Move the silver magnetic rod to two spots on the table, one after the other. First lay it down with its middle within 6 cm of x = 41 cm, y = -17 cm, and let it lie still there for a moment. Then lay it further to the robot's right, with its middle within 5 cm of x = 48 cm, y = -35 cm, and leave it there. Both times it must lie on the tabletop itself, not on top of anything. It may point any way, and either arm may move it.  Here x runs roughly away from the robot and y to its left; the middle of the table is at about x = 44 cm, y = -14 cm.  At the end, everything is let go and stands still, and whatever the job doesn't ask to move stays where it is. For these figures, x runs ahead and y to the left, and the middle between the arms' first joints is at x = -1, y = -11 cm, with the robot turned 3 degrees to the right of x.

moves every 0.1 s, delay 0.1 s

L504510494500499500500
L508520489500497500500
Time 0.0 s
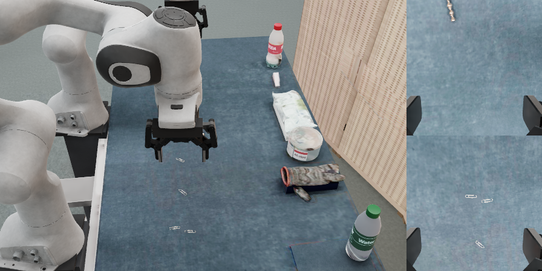C542 R487670423501600502400501501085e368588421 L484673550499600501400499496085e366586546

L515536479500495500493
L520550471499493500493
L525565462499492501490
L528575457499490501495
L530580456499490502491
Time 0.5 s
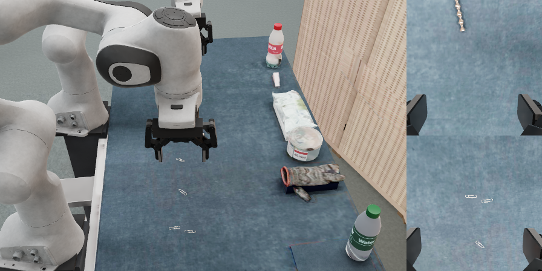C542 R487670423501600502400501501085e368588421 L489684543501600502400501491074e375583545

L530583456498489502494
L527580462498490502492
L523576467498490502500
L519568475498491502495
L516561481498492501500
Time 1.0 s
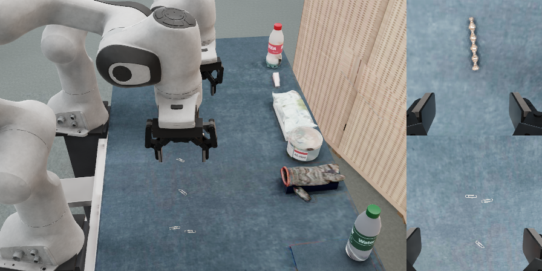C542 R487670423501600502400501501085e368588421 L497711530500600501402501480062e402579543

L513551488499494501500
L510543493500496500500
L508532495
L506523497
L505515498
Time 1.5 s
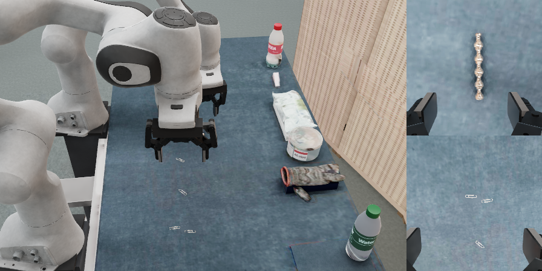C542 R487670423501600502400501501085e368588421 L500727527499600500403499475060e420582543

L505509498
L505506499
L504505499
L504505499
L503505500
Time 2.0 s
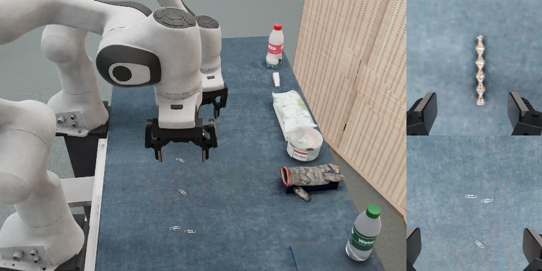C542 R487670423501600502400501501085e368588421 L500728526499600500403499474060e423582543

L503505500
L503505500
L503505500
L503505500
L503505500
L502504500
L502503500
hold
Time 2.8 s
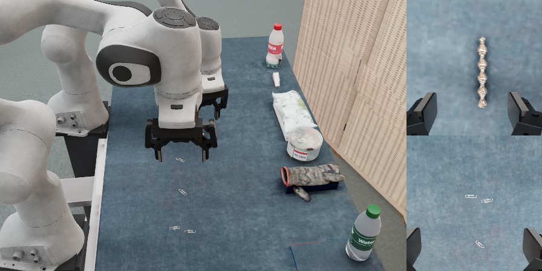C542 R487670423501600502400501501085e368588421 L501729526500600500403500474060e424583543

hold
L498506497500500500493
L495512493500500500493
L494520491500499500487
L493524490500499500492
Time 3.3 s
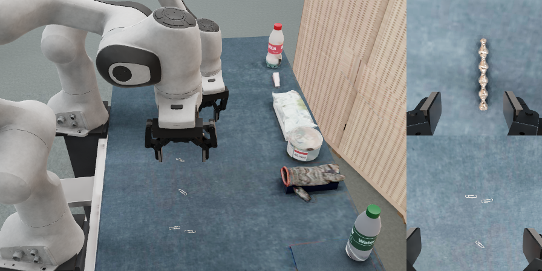C542 R487670423501600502400501501085e368588421 L501731525500600500404500474052e426583543

L492524491500499501494
L493519492
L495515494
L498512496
L499510498
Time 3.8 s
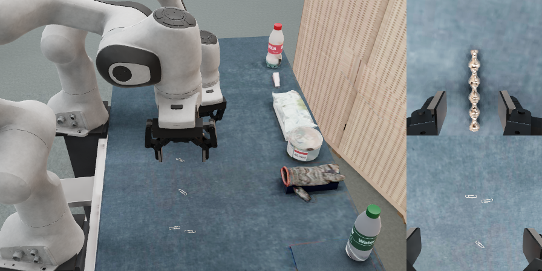C542 R487670423501600502400501501085e368588421 L499738523499600500404499473045e432586542

L500510499
L500509499
L501508499
L501508499
L501506499
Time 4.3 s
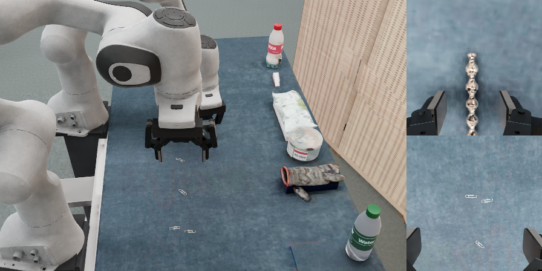C542 R487670423501600502400501501085e368588421 L499741523499600500404499473045e436587542

L501504499
L501502499
hold
hold
hold
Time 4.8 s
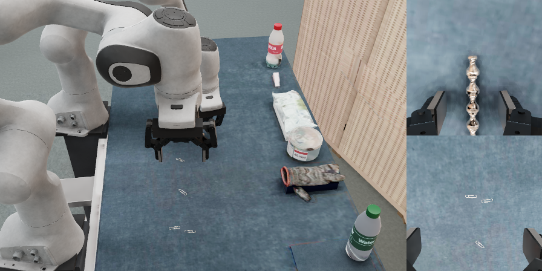C542 R487670423501600502400501501085e368588421 L499743522499600500404499473045e437588542

hold
hold
hold
L499500501500500500460
L499500501499500500460
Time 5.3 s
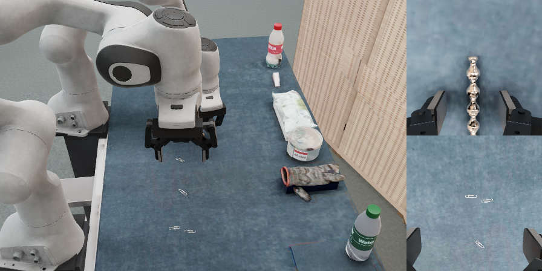C542 R487670423501600502400501501085e368588421 L499743522499600500404499473043e437588541

L499500500499500500460
L499500501500500500468
L499500501500500500477
L500500501499500500485
L501500502499500500489
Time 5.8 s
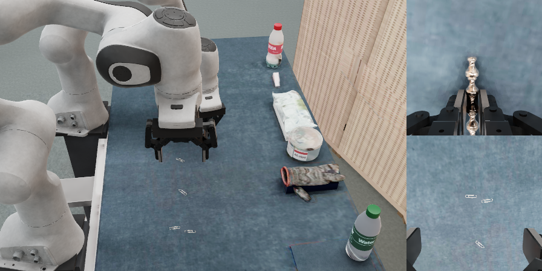C542 R487670423501600502400501501085e368588421 L499743522499600500404500473011e437588541

L501500501499500500489
L501500501499500500489
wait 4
L500491501
L500483500
L501468493
L500455488
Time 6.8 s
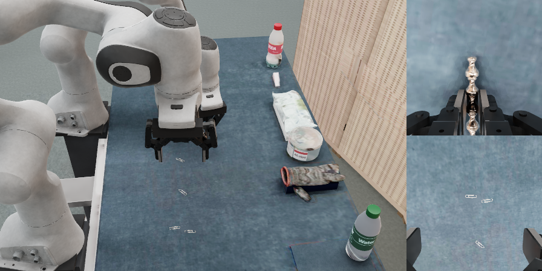C542 R487670423501600502400501501085e368588421 L500742522500600499404500472011e436587542

L503450469
L506451453
L508463436
L510477425
L510491423
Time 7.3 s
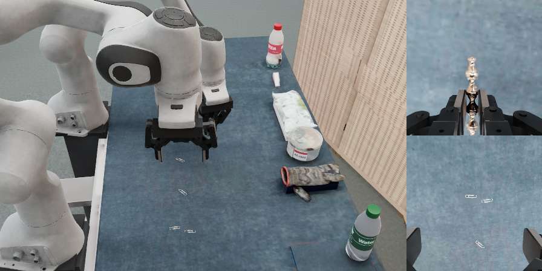C542 R487670423501600502400501501085e368588421 L504728508502600498404501474011e428584539

L511502426502499502490
L512517440503499503490
L511528451503499503490
L509536468503499503490
L507539481503499503490
